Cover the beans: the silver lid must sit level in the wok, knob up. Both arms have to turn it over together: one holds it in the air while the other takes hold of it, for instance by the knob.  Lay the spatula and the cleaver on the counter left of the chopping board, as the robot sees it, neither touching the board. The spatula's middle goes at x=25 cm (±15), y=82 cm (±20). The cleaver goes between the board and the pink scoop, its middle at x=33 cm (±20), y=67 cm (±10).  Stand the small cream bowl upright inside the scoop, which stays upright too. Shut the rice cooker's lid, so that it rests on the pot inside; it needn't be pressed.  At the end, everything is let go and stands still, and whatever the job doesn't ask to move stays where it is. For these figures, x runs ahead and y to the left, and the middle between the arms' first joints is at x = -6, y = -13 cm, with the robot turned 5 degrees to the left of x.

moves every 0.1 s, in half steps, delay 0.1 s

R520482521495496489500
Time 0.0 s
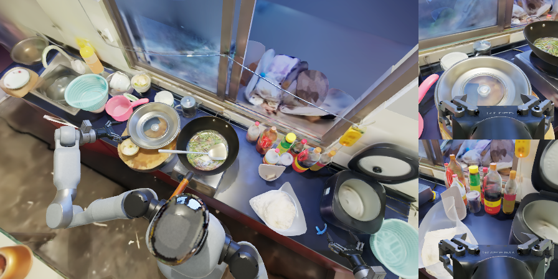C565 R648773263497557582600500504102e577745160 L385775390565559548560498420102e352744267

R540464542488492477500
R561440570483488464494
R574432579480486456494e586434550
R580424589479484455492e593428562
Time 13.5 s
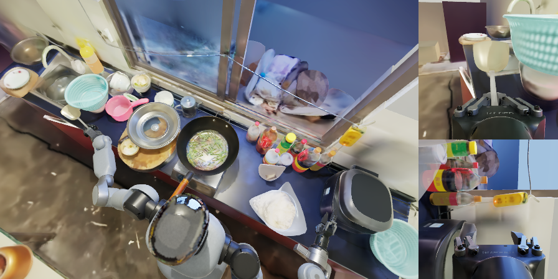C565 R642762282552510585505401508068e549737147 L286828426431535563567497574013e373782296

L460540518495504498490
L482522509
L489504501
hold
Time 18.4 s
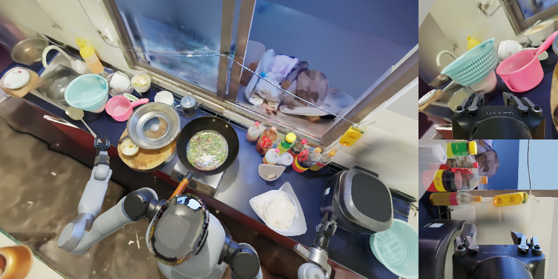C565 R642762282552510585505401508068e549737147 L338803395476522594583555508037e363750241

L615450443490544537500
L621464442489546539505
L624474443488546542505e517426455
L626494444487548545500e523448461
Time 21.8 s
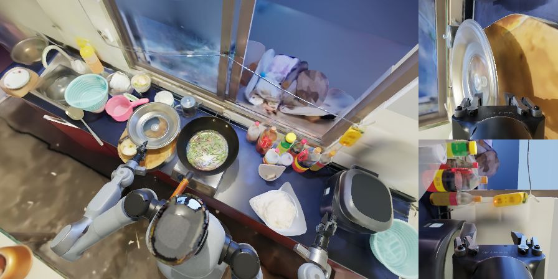C565 R642762282552510585505401508068e549737147 L405815384519549585490587452042e362746240

R477494521501492502500 L500500500500500500460
R454488542504486503500 L500500500500500500460
R427480567505476504500 L503484501507500496469
R410476582505472506500 L504468503515500494486
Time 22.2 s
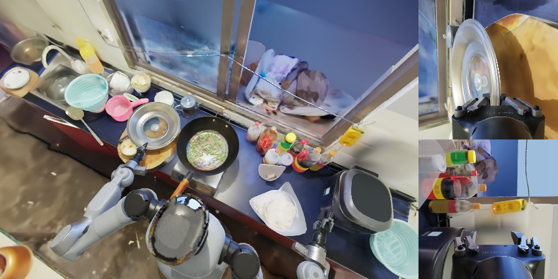C565 R634760289544510589507401507068e552737148 L405814384520547586491588454015e362746239

R402472589505470506500 L516448510512498485486
R396472592507468505500 L531426520510498477487
R396472592507466505500 L545384531519508472490
R396472592505468506500 L550370526524518472490
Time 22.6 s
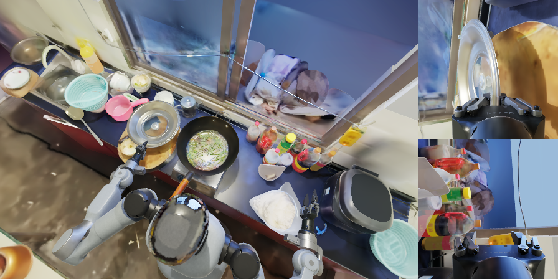C565 R617756304526507596509401505068e561737150 L408806385524541588502591458014e365747236

R397472589505468506500 L549364520527522470490
R395474588505468506500 L552364514529524469490
R396476587507468505500 L570374505528524463490
R394474586507468505500e606494571 L582386498527524457490
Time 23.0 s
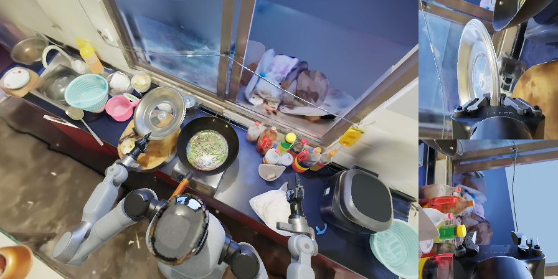C565 R596751322504504600513401504068e578736159 L419782387545518587518594471014e366749235

R395476584505468506500e608482584 L599402487525524453490
R396476583507468505500 L607414481523522452490
R396480583506468504500 L616422476519522450490
R396484583505468504500 L621422474519522450490
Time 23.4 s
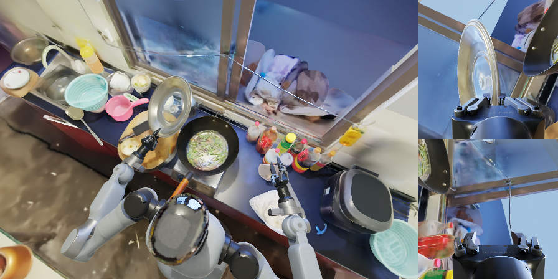C565 R575745339481498598517401501068e599731176 L438766384559489580543588480014e368758238

R395484581505468504500 L622424471521524449490
R395486581505468504500 L621424469521524449490
R394486579506468504500 L601436473517520455490
R392488578507468505500 L585446477513516460490
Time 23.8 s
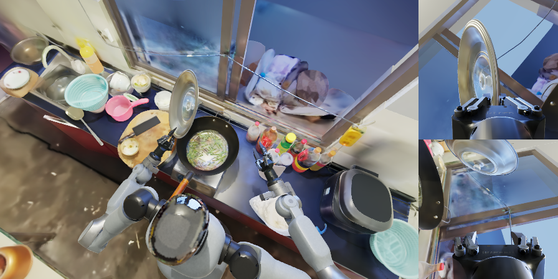C565 R553740355460492591521402501068e616717206 L462754379562459567567571481014e374774247

R392488578505468506500 L555458485509510470490
R393488580505470504500 L537468490508508480490
R394484579507470505500 L513478495504504491490
R393484580507468505500 L503484496e488494515
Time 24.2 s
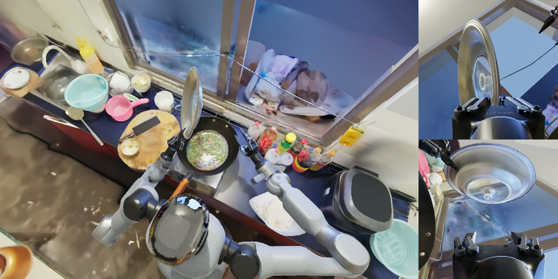C565 R531737369441486580525403502068e619709239 L473749376559446560577560479014e380784253

R397484580507470505500 L498486496e480488515
R400482581507472505500 L500484496
R414486569507476505500 L500484496
R430488561507480505500e458528594 L497484495
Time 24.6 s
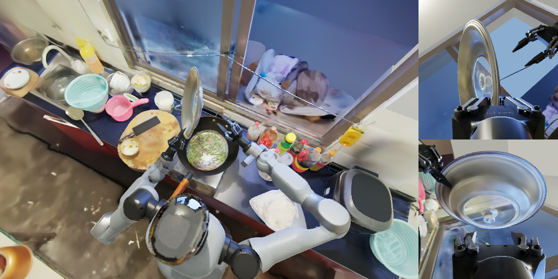C565 R509733384426480564528404503068e613709266 L473749376559446560577560479014e378783255

R455492543504488503500e472524559 L498486496
R473496530501492502500 L499490498e481488516
R489496514 L499494498e480488515
R499500507 L503500496
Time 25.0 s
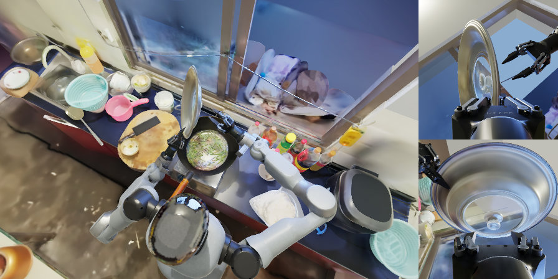C565 R500732391421477556530405503068e607712278 L472746376558445560578559480014e377782256

hold
hold
hold
hold
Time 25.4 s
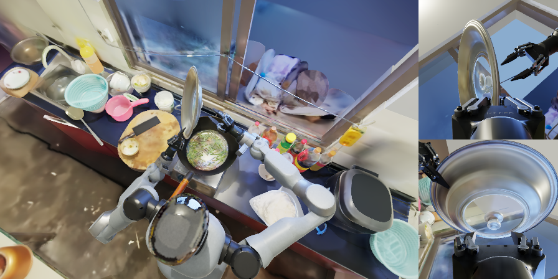C565 R500732391421477556530405503068e607713279 L473747376558445560578559479014e376782256

hold
hold
hold
R477490516
R455482530499500503500
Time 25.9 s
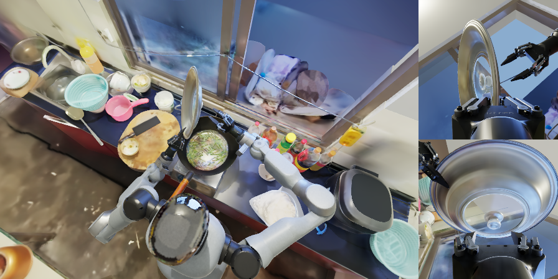C565 R500732392421477557530405504068e606713280 L473747376558445560578559479014e376782256

R441476535502500504490
R444480536501500502490
R456486532500500500488
R462488526502500499493
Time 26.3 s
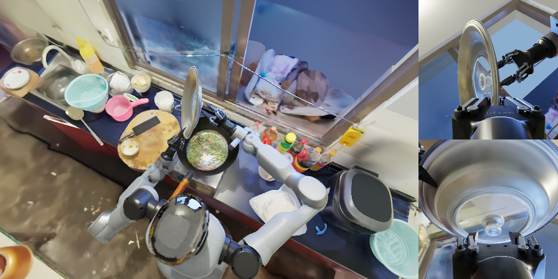C565 R489727399421476556532405504058e600712288 L473747376558445560578559479014e376782256

R481494516502502499460
R492498506500500500460
R498500501500500500460
R500500500500500500467
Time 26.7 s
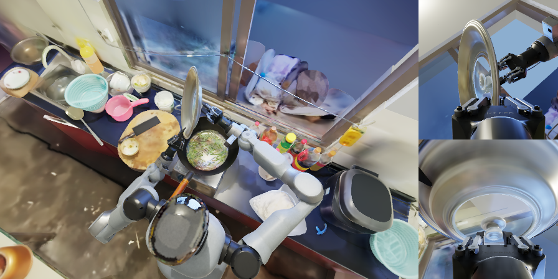C565 R486727401421476557532405503034e598712291 L473747376558445560578559479014e376782256

R500500500500500500467
R500500500500500500467
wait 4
L500500500500500500528
L500502500500500500528
L500502500500500500523
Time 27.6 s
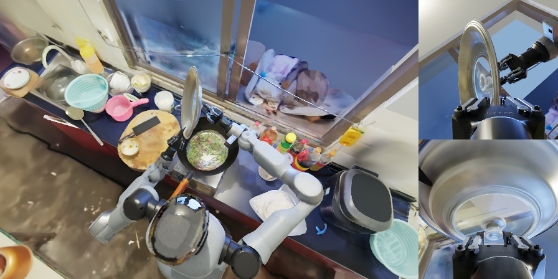C565 R486728401421477557531405504034e598712291 L473746375558444559578559480033e376781256

R500492500 L499508503498500501507e493494504
R500490500 L499508503e491494505
R500492500 L501508502
R500494500 L501506502
